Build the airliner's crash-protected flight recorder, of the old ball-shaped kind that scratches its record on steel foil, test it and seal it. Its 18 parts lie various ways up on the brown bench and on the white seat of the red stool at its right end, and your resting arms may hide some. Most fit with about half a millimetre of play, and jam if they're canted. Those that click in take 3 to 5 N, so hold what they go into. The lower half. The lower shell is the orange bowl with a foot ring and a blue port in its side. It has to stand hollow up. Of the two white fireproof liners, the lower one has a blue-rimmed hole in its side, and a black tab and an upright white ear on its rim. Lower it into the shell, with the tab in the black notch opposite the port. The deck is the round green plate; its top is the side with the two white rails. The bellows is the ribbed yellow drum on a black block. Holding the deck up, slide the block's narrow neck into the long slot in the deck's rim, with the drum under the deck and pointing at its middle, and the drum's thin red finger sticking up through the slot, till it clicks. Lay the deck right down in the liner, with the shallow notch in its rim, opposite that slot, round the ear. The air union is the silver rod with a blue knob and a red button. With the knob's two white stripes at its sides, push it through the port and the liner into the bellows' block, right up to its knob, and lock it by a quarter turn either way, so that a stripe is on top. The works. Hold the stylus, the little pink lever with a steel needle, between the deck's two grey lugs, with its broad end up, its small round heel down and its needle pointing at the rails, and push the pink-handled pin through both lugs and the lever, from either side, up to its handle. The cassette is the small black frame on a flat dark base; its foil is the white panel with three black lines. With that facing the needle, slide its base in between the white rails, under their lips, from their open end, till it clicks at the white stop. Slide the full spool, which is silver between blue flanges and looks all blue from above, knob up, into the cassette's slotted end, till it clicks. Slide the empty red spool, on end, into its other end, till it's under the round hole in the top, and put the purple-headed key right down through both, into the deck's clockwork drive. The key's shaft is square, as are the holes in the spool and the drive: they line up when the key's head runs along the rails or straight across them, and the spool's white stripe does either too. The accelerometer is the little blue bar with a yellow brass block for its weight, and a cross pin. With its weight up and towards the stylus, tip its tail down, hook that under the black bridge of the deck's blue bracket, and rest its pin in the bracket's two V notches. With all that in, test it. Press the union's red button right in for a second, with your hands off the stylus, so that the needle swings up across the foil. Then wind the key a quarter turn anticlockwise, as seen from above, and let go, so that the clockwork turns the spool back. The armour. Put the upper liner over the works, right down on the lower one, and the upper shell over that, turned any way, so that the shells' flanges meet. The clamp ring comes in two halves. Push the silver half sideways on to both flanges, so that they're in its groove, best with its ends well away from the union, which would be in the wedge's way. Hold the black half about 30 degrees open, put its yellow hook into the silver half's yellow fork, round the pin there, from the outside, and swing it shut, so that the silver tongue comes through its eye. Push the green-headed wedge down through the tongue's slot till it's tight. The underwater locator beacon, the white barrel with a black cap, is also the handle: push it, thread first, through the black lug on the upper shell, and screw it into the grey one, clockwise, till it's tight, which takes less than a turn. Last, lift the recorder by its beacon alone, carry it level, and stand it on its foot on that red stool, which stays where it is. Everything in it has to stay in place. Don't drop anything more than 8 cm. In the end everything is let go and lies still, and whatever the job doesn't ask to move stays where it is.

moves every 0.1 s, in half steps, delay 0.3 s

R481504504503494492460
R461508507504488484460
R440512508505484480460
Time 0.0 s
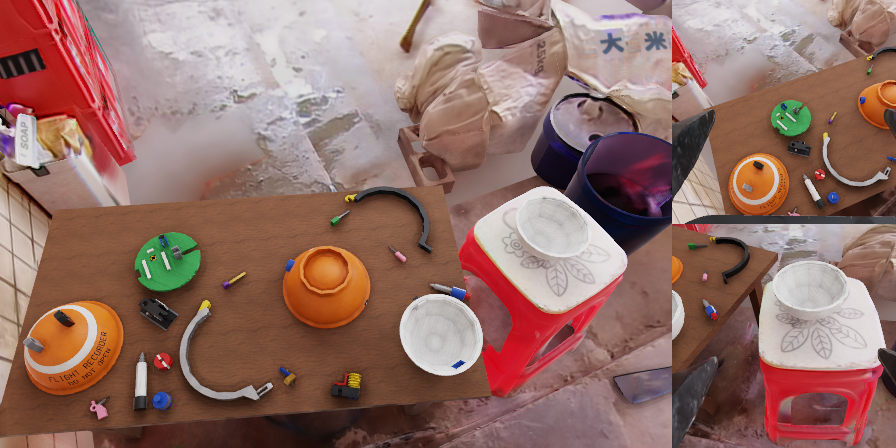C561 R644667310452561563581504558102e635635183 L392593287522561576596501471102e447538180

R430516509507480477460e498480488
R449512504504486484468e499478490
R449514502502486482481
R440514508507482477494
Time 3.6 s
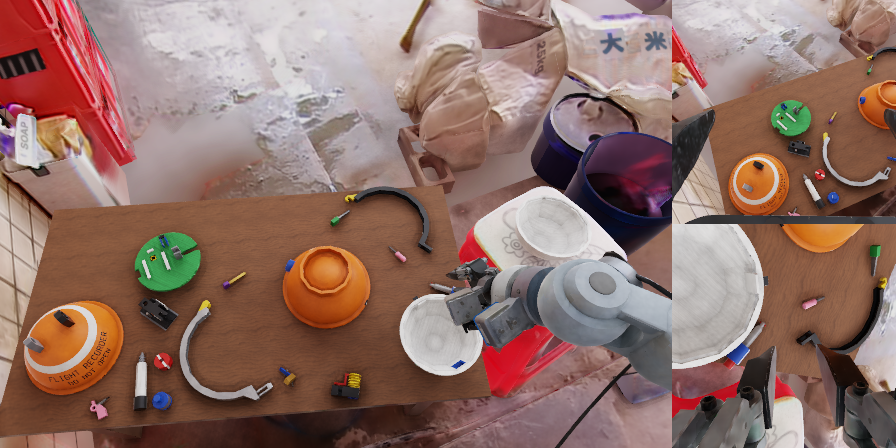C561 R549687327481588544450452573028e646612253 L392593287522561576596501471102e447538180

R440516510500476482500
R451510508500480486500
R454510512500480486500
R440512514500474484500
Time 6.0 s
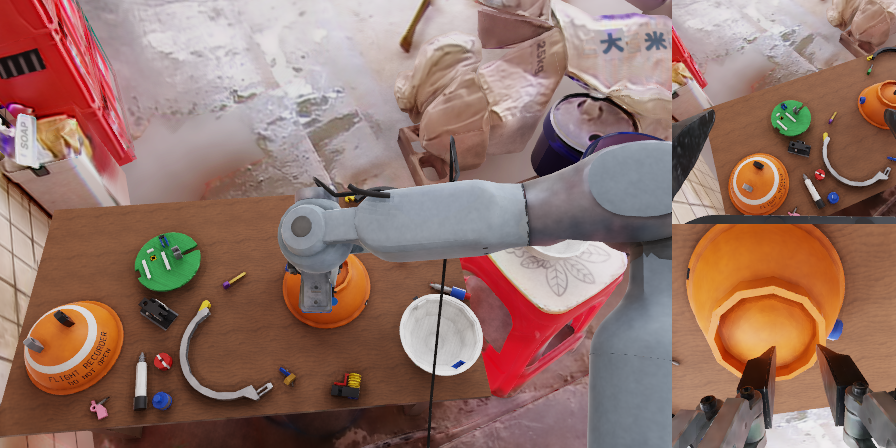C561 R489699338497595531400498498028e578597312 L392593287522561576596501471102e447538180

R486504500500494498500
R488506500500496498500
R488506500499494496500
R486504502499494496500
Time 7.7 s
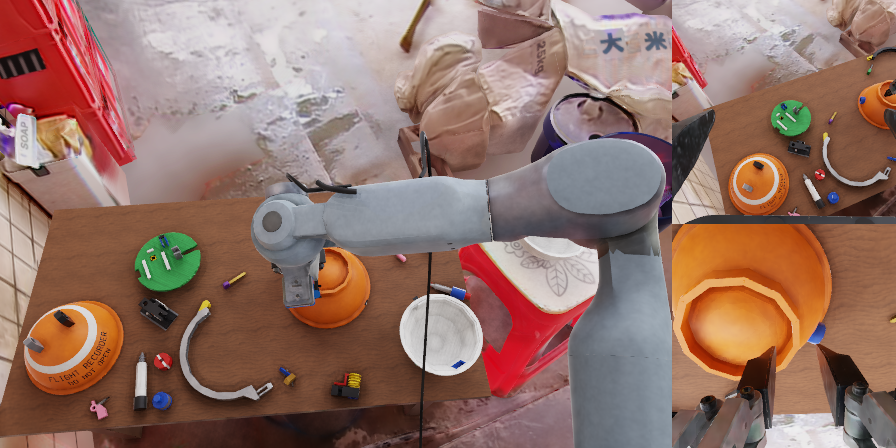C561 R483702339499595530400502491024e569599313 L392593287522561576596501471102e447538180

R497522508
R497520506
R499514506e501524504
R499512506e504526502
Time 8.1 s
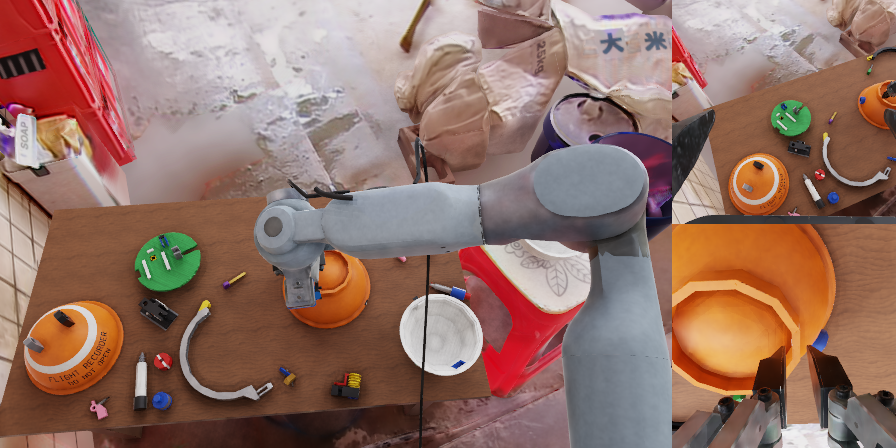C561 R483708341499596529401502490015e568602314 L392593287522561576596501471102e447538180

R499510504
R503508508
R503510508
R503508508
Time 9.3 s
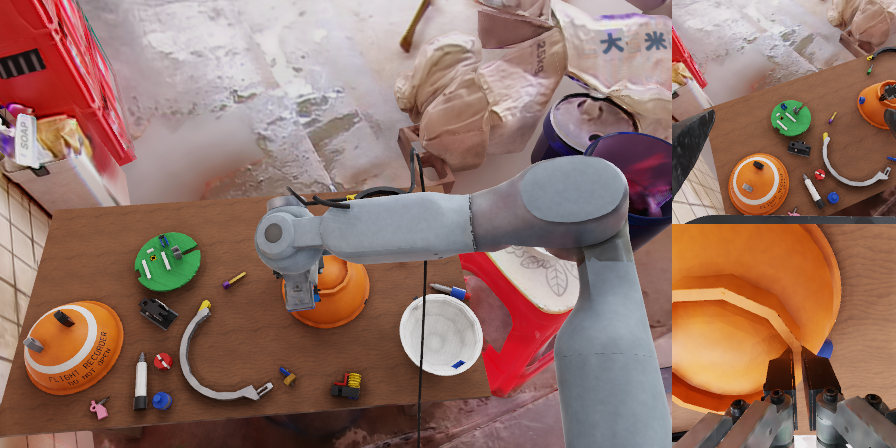C561 R482712342499596530401502489006e568608315 L392593287522561576596501471102e447538180

hold
hold
hold
hold
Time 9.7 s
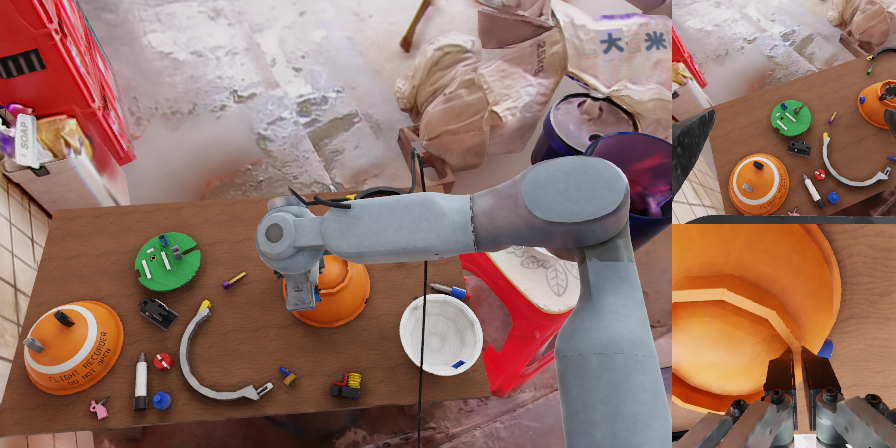C561 R482712342499595530401502490006e568607315 L392593287522561576596501471102e447538180

R500486502
R500474502
R499466504
R498466500
R498480498
R498492500
hold
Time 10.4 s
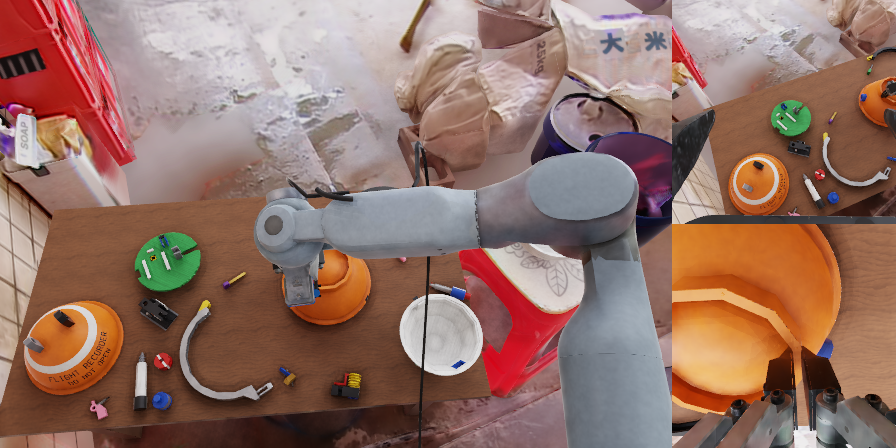C561 R483707342499596530401502490006e569606315 L392593287522561576596501471102e447538180

hold
R506492499503504508495 L519516509497504496460
R512482498506506515495 L538534517491506491460
R517476496506506519495 L552546523487510488460e463512487
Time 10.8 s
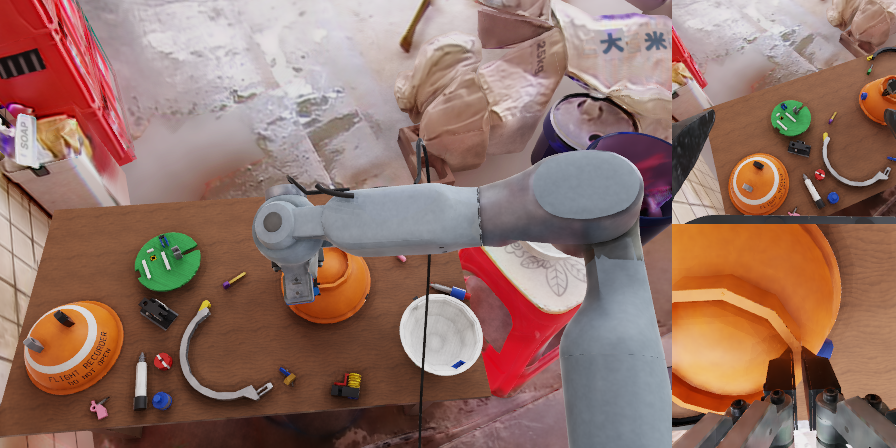C561 R482706342499595530401502490006e571605314 L392593287522561576596501471102e446538180

R513476492505506521495 L555548523489510489468e452520480
R515476494507508521495 L557540526494512487480
R515476492505508521495 L557544524490512487490
R515476492505506521495 L555548525488510486500
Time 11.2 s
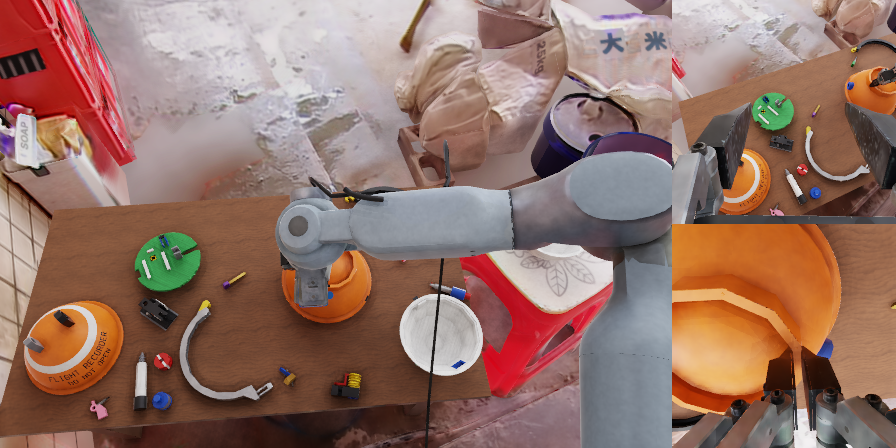C561 R486702342489593534401490495006e581604312 L400601291530564570594492467050e442538181

R515476494505506521495 L555550523487510488500e455510506
R509486491502504514495 L534534515493506493500e459516491
R509488493502504514495 L538526515495508491500
R511482493504506519495 L546536520491508489500
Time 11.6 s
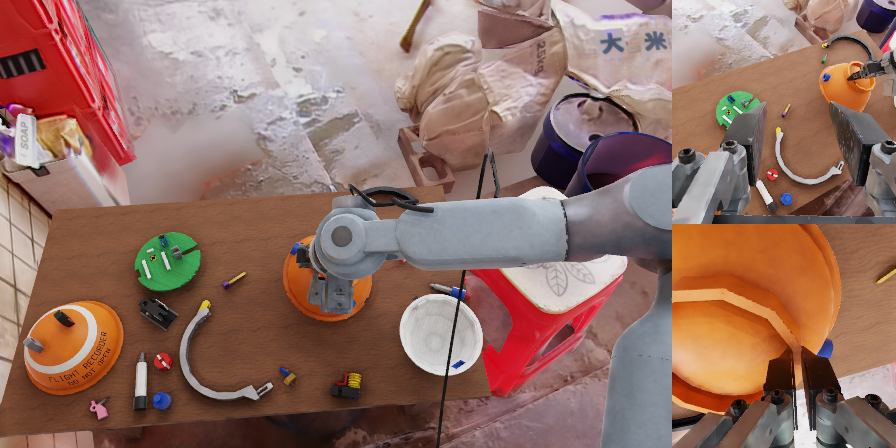C561 R489697342477589539403475501006e594605309 L411610296541567562590480462040e436539183

R517480494505508521495 L555548523487510488500
R507488493502504514495 L536532515493508493500
R509490491502504514495 L534532515493506491500e473502523
R511484493503506521495 L544540520491508489500
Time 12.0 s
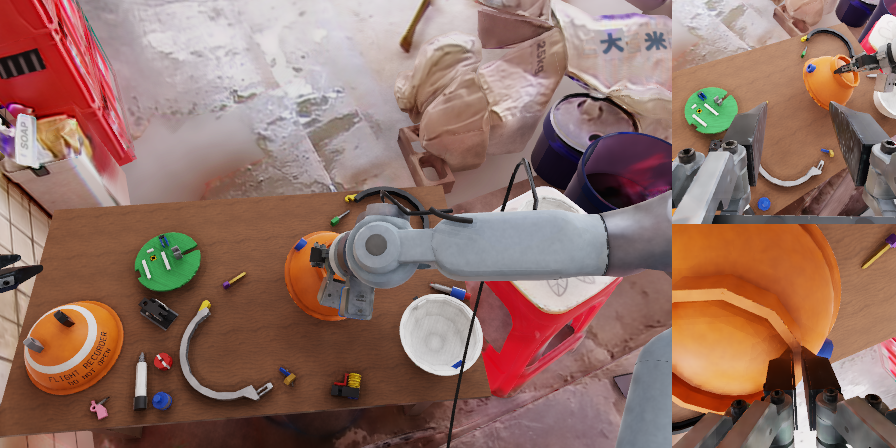C561 R492694341468585543407463504006e604607304 L419616299549567556586472458040e429540186

R519484492503508523495 L556548521490510487500
R509490493502504514495 L536530515493506491500
R509490493500502514495 L537532513493508491500
R511484495501504520495 L546540520491508489500
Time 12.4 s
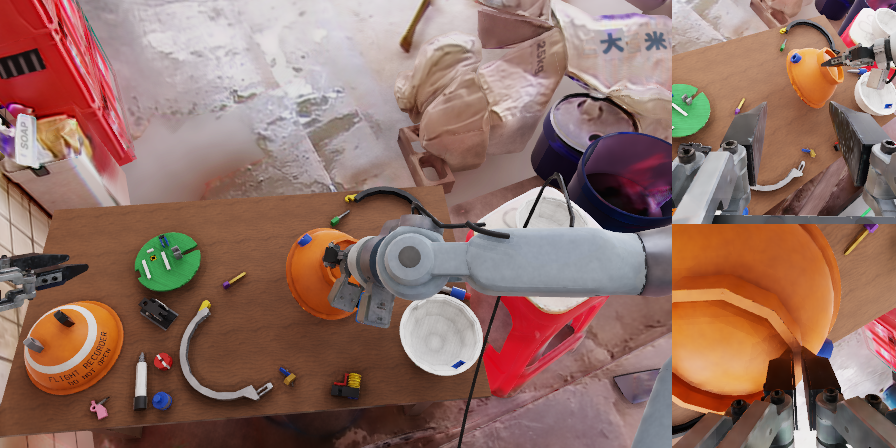C561 R495692340460579546413451508006e614610298 L428623303557565550582463455040e423540192

R519486496503508521495 L553548523490510487500
R509492493502504514495 L535532513493508493500
R509494491500504514495 L532532514493506491500
R513492496501504520495 L544538522491508489500
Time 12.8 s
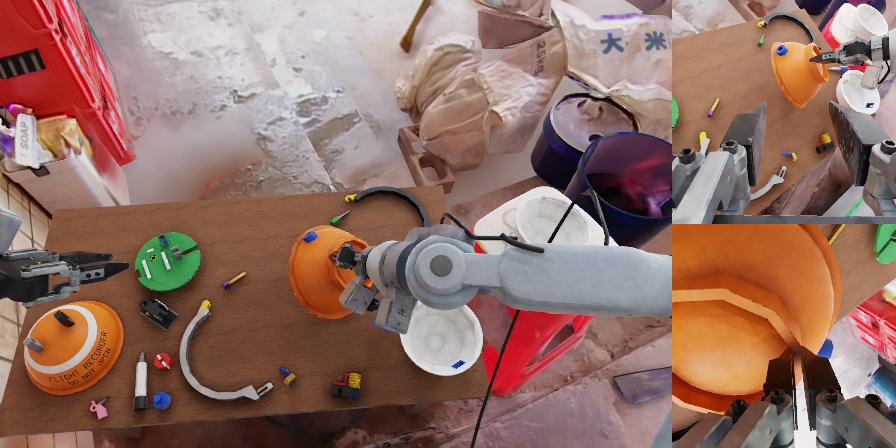C561 R498689340452573549420441511006e623613291 L436630307564563543576455453040e416541201

R519492494501506522495 L554548521490510487500
R513496494500504514495 L534530515495506491500
R509498493500504514495 L532530514493506491500
R511494495501504520495e524498467 L544538522491508489500
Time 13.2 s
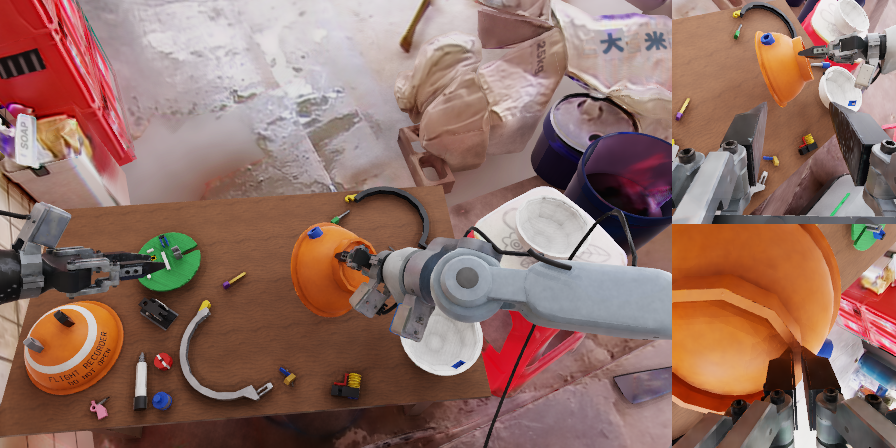C561 R502687340445566551429431513006e630616284 L444638310571560536569447452040e409543211

R519498494501506522495e529496459 L552548523490510487500
R513500494500504512495 L534530515495506491500
R513500494500502514495 L532530516495506491500
R513496494499504520495 L544538522494508487500
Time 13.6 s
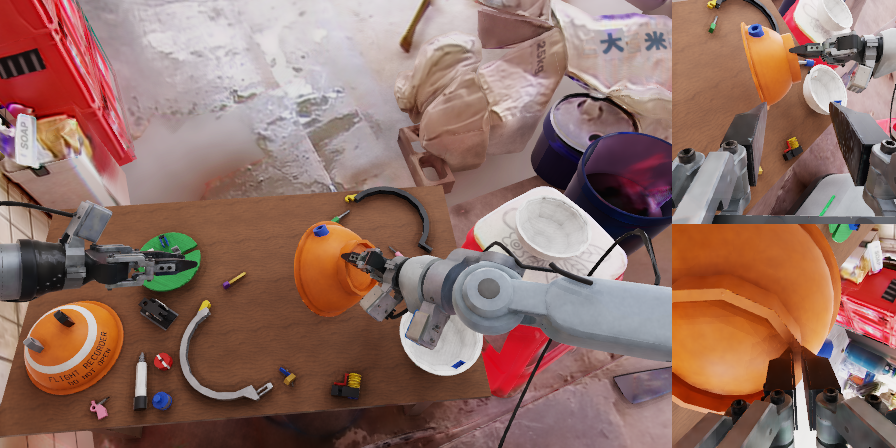C561 R504686339438558553439422514006e635618277 L452645314578556528562439451040e403548222

R521504495499506522495e518498466 L552548523490508485500
R509504493498502514495e508490485 L532530516493504491500
R514506498498502512495 L532530516495506491500
R514496500501504520495 L544538522494508487500
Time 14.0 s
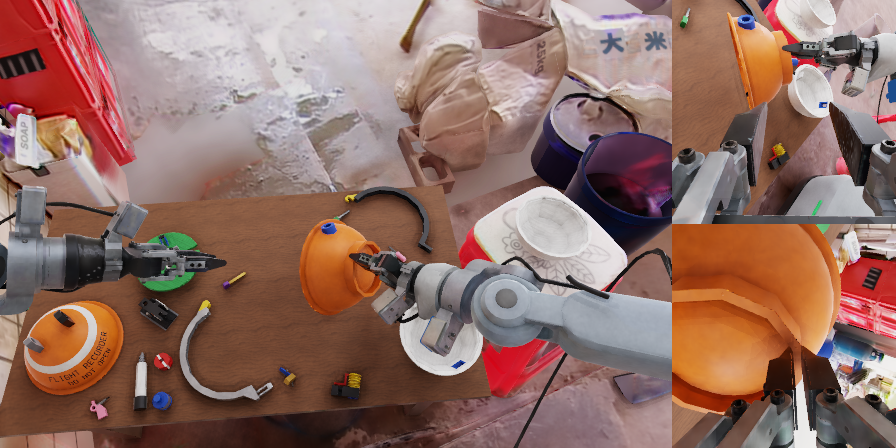C561 R507686338433549555451414516006e639618270 L461651317583551522554431452040e398554234

R520504499499506522495 L552548523492508485500
R513508496498502514495e503492494 L532530516495506491500
R512506498498502514495e500488498 L532530514495506491500e506530559
R512500500499502520495 L544538522494508487500
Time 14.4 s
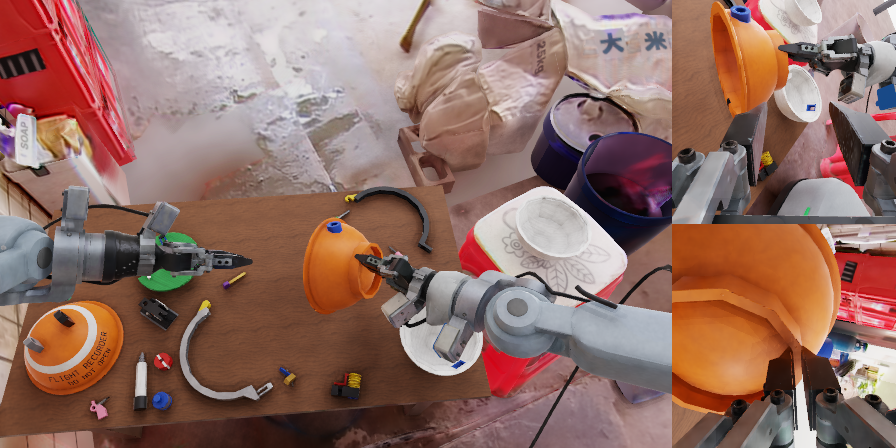C561 R510686338428541557462409517006e642618266 L469659321588545516546425452040e396561247

R515502496499502522495 L552550521490510485500
R514508498498502514495 L532532516493506491500
R512506498498502514495e497492508 L528530516495504493500
R510500499500502516495e494490513 L534530518495504489500
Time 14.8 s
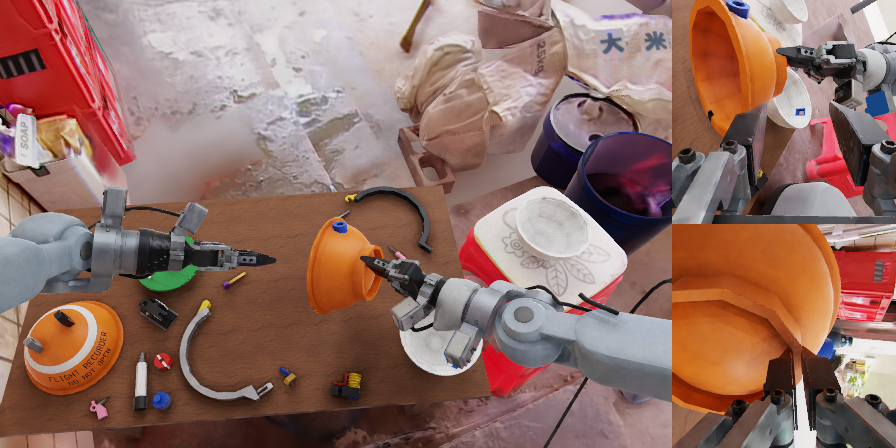C561 R512686338424531558475405518006e642618265 L477665325592537509537419454040e397569260

R506504497500500514495 L534534515495506489500
R502502496498500512495 L528528514495504491500
R501504496499500508495 L519518512497502496500
R499500496499498508495e492492517 L515514508499504496500
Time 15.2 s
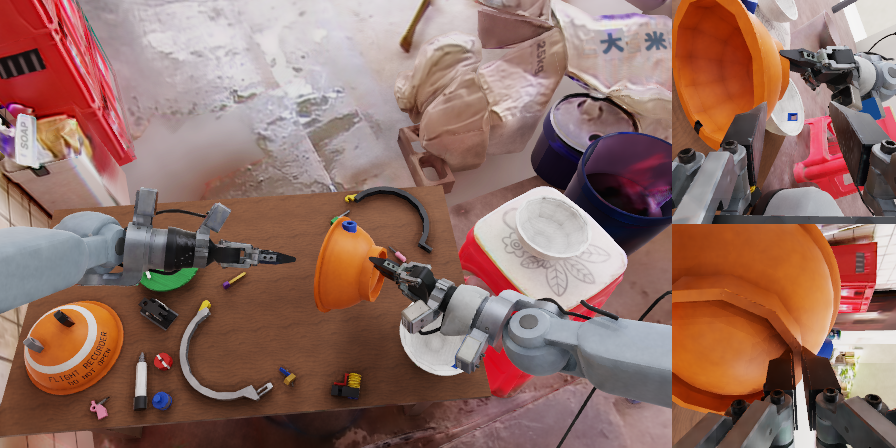C561 R515686338423523559485403518006e642618264 L483671328595532504530416455040e399577271

R497500496499498508495e489488521 L515512508
R498500498501498506495 L513512508499502496500
L509508505
R496500498499500504495 L507510505498500498500
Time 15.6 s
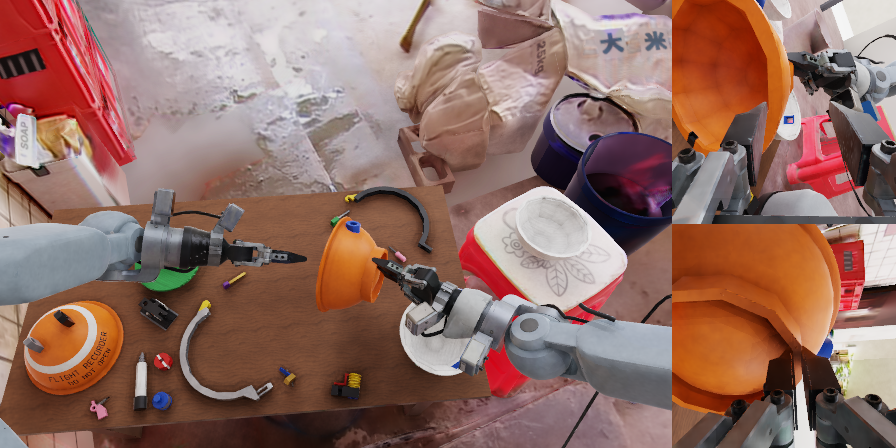C561 R516687337422520559490402520006e642618265 L486674329596529502526414456040e401582276

R495498495499498506495 L509508505498502498500
R495498495499498506495e492492517 L509508505499502496500
R496498498e490490519 L509508505e493522505
R496498498 L506506503e490516499
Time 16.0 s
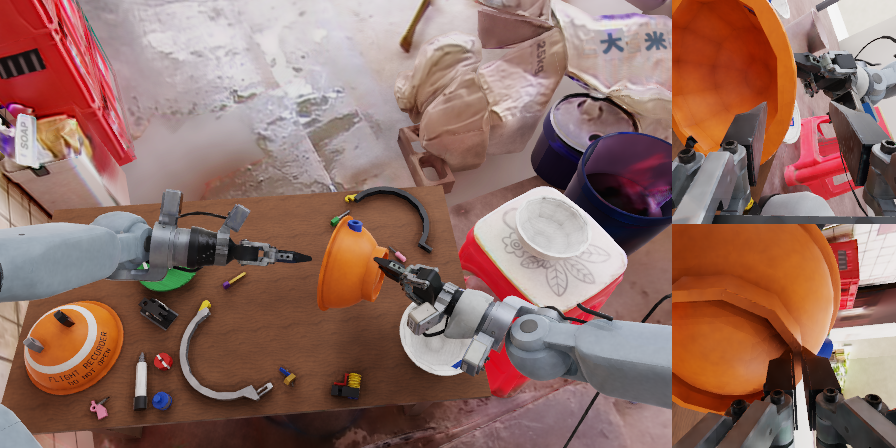C561 R517687338421517559493402520006e641617267 L488676330596527500524413457040e402585279

R496496499
R494496499
R494496497
R494496497
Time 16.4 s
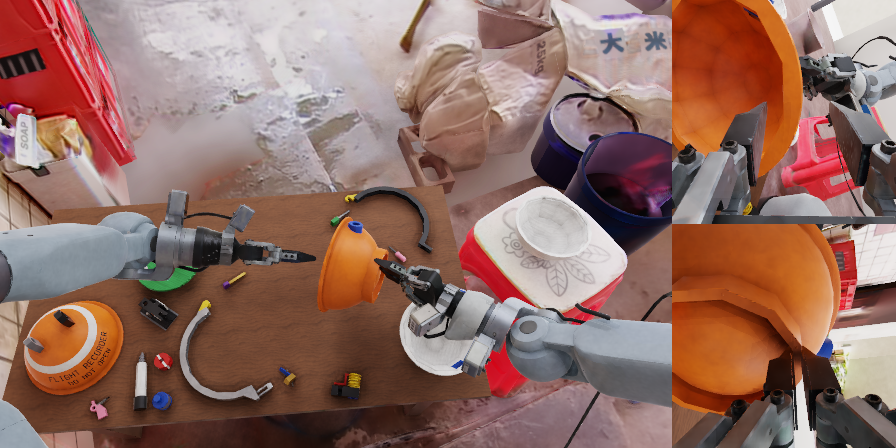C561 R517687337421517559494402520006e641616268 L490676331597525500523413457040e401587280

R496498498
R496498499
hold
hold
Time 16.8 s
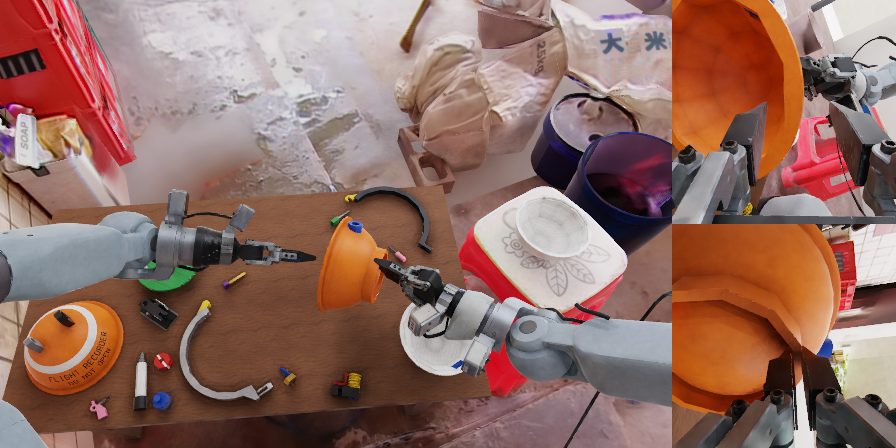C561 R517687337421516559495402520006e640616268 L489677331597525500523413457040e401587280

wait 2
L518506498498500500493
L534512498498500498493
L535508496498500498495
L529508496
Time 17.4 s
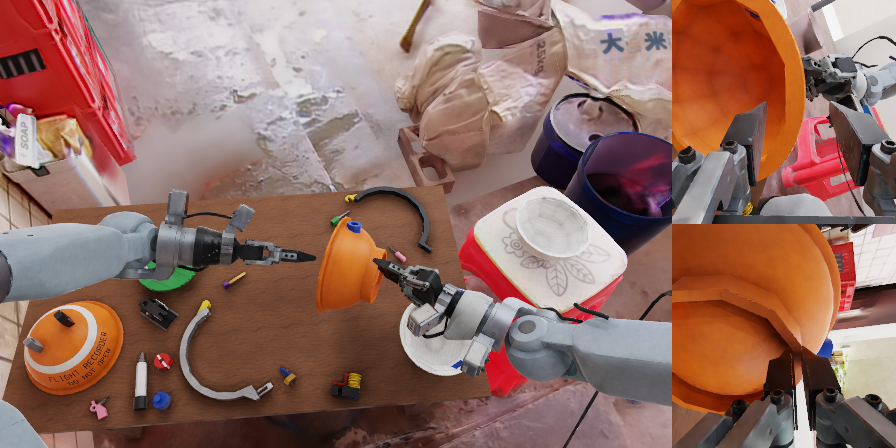C561 R517687337421516559495402520006e640616269 L490677332597526500523413457038e402588280

L524504499
L523504497
L518504498
L512502498
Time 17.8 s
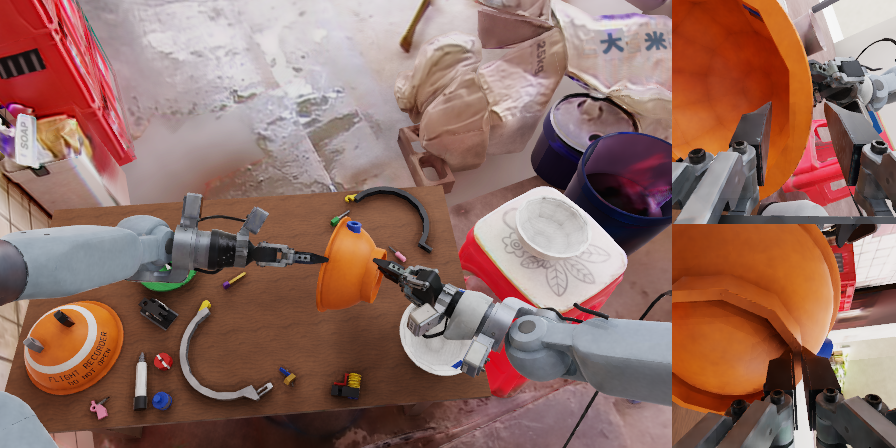C561 R517687337421516559495402520006e640616269 L496679331597525500523412458034e404589282

L510500499
L512500500
L516502500
L516502498
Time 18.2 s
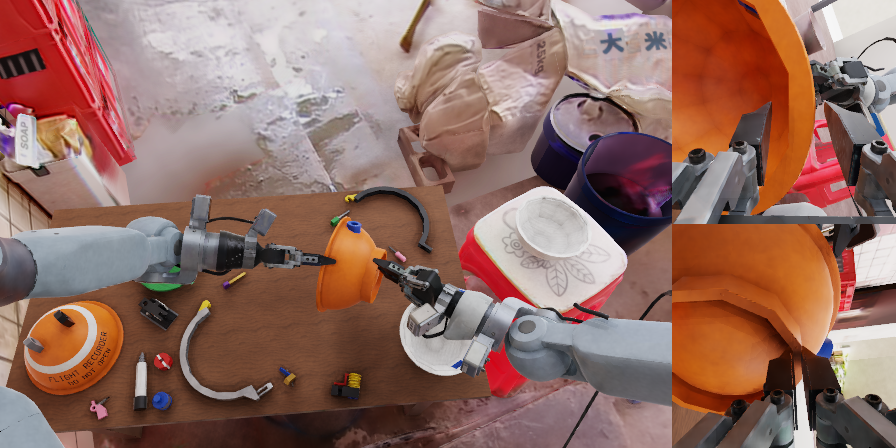C561 R517687337421516559495402520006e640616269 L498680331597525500523412458034e405589283

L512502500
L506500499
hold
L502498500500500498466
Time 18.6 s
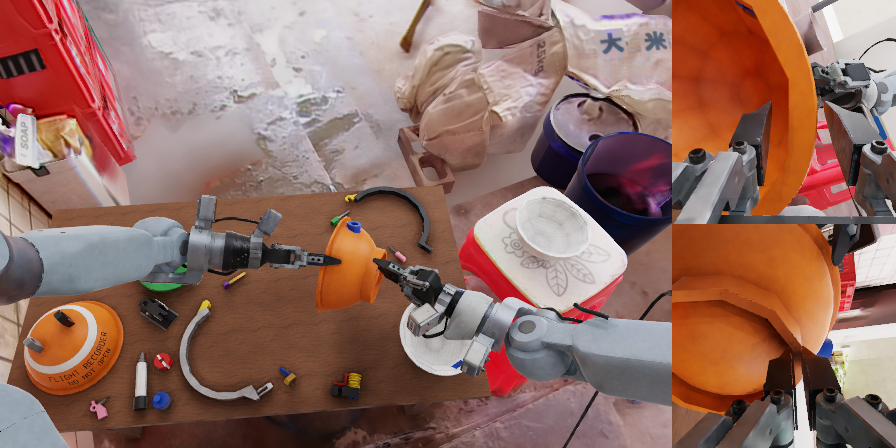C561 R517687337421516559495402520006e640616269 L501680331597525500523412458034e405590284

L502498500500500498466
L502498500500500500478
L500500500500500500485
L500500500500500500485
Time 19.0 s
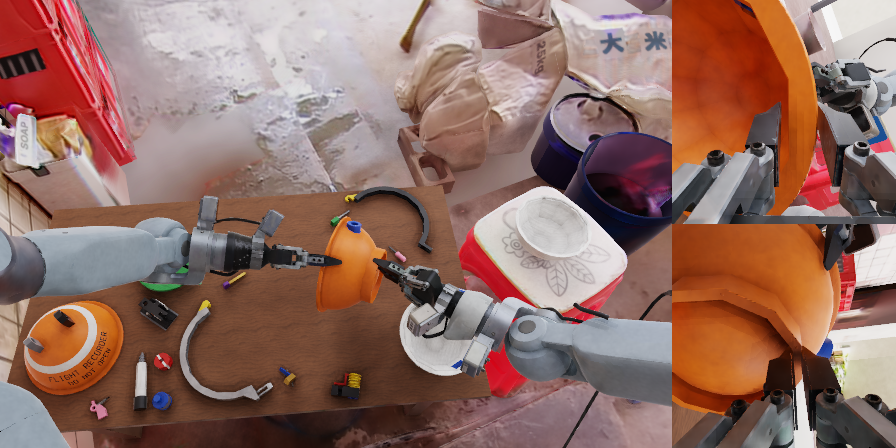C561 R517687337421516559495402520006e640616269 L501680331597524500522412458015e406590285

L500500500500500500485
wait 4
R500500500500500500514
R500500500500498500510
R500500500500498500507
R500504500
R513502492
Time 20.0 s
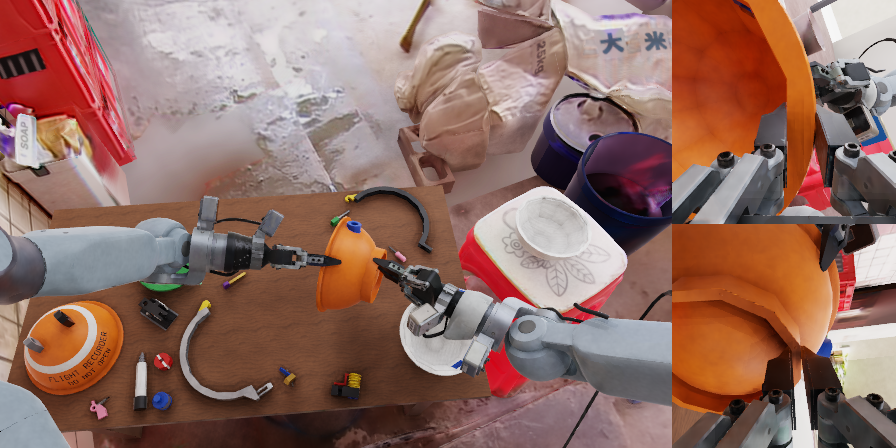C561 R517686337420516558495402519014e640616269 L501681331597525500522412458015e406590285

R522500485
R526500485
R517502490
R515502490
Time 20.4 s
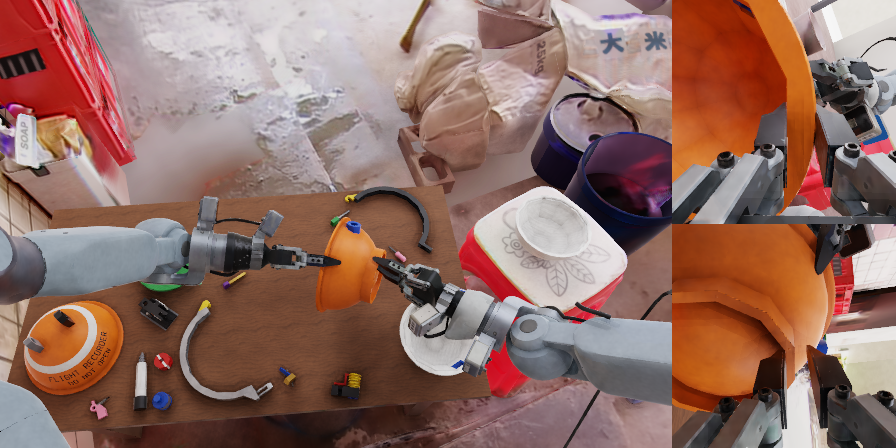C561 R518686336420515558495402519015e641616267 L501681331597525500522412458015e406590285

R515502490
R515502490
R513502492
R513502492
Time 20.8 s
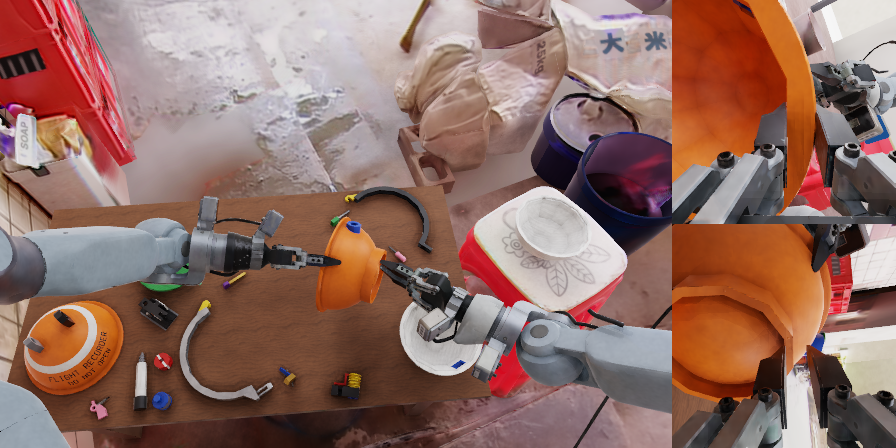C561 R521685334420515558495402519015e643615263 L501681331597525500522412458015e406590285

R515504490
R513504492
R507504495
R504502497
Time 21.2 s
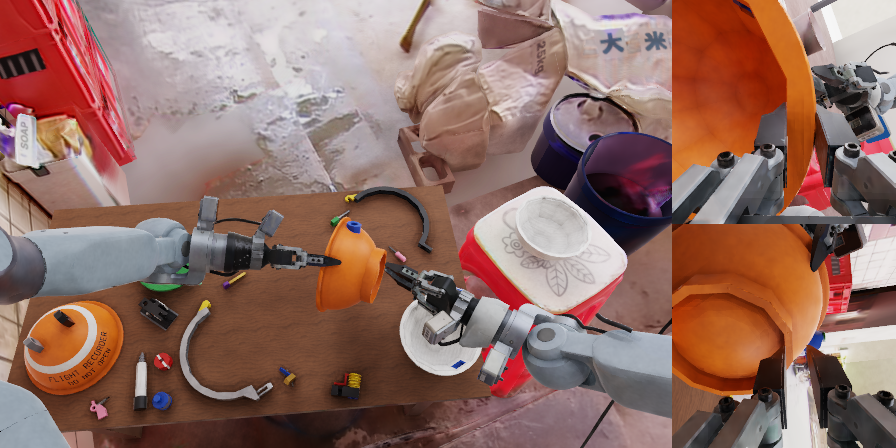C561 R523685333420515558495402519015e644615260 L501681331597525500522412458015e406590285

R504504499
R504504499
R504504499
R504504499
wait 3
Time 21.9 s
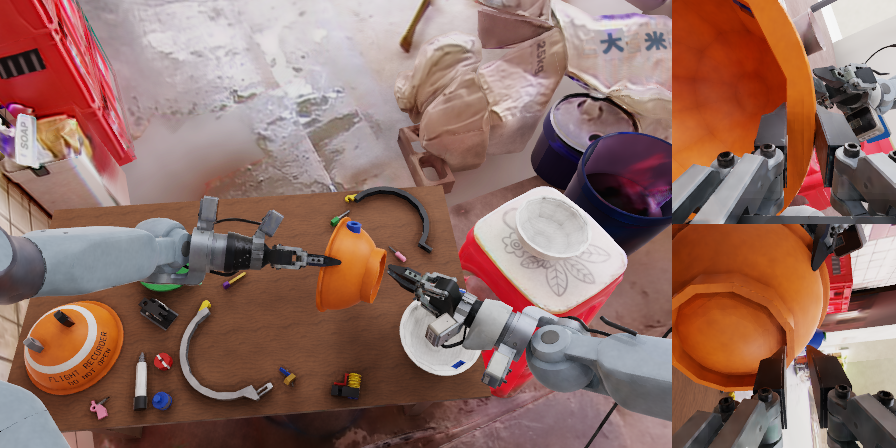C561 R524685332420516558495402519015e645615258 L501681331597525500522412458015e406590285

R504504499493502493515 L505502495505500509490
R506506497488502486515 L510506487510500515490
R507500495484502484510 L515506478517502522490
R511500495478502479500 L518512472518502529490
R511498495477502479500 L520510470520502531490
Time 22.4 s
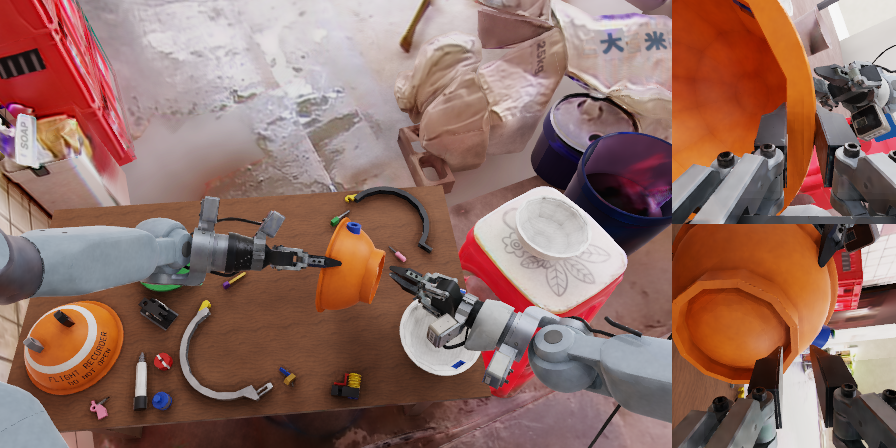C561 R525687332422524558489404525027e646614255 L502682330595530502528415455015e407586283

R508492497480502479500 L518512470520504531490
R508496497481502477500 L516514470520504531490
R510496499479502475500 L514516472520504531490
R508496497479502475500 L514518472520506531490
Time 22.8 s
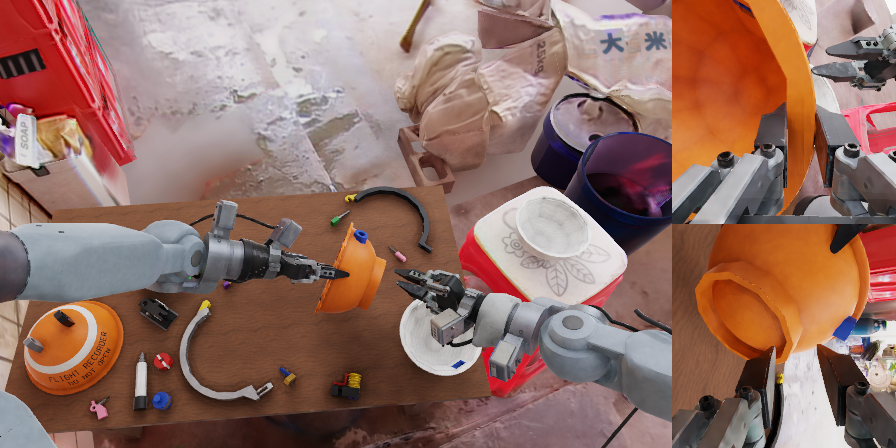C561 R528691330429547552473413542029e648613248 L506686326586550507545431443015e411575280

R506496499481502475500 L512520473520506531490
R504500497481502475500 L510520473520506531490
R506502497479502475500 L510522473520506533490e565456496
R509502495479502475500 L507522475518508533490
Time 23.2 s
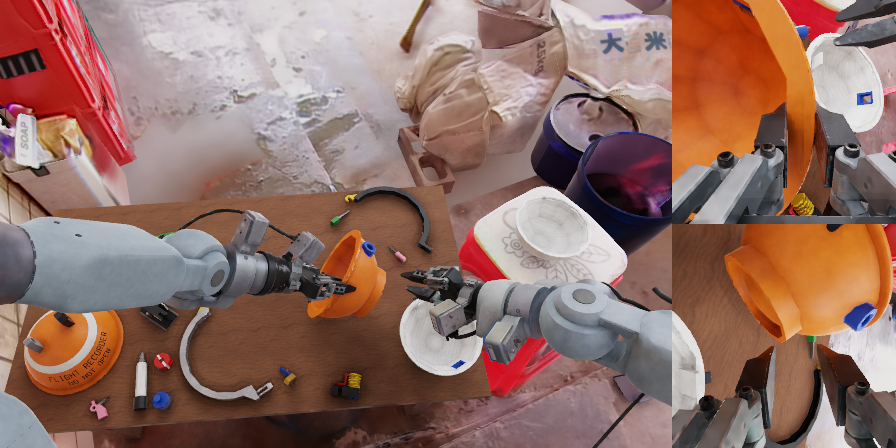C561 R532692329441568544460429557029e647610249 L508691321572568514556453432015e420564279

R512502502481504473500 L507520477518508531490
R512504502481504473500 L505520480520508531490
R510504501479504473500 L503520478518508533490e530492502
R512504502480506471500 L501520480518508533490e519500507
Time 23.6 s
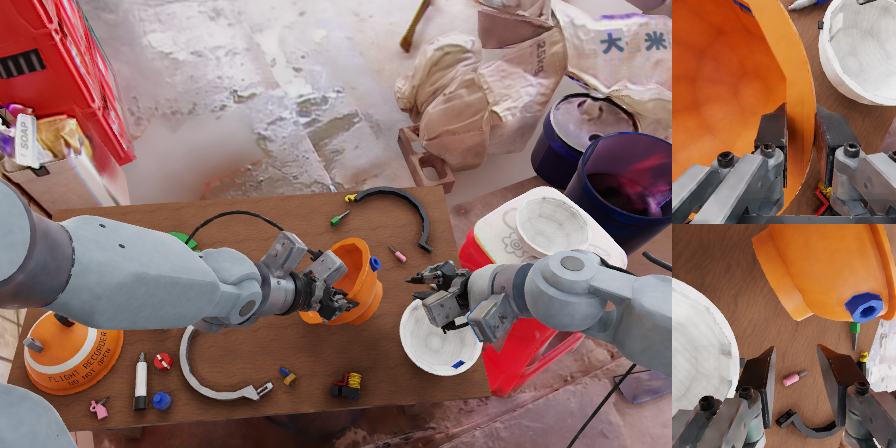C561 R535694327457585532450448570029e643603260 L509697317555581521562478424015e433557278

R512504502482506471500 L505516480516510530490
R512506500482504471500 L501522478516512532490
R512506502482504471500 L496522485516510532490e548510518
R510506503481506473500 L492524487516510534490e537522527
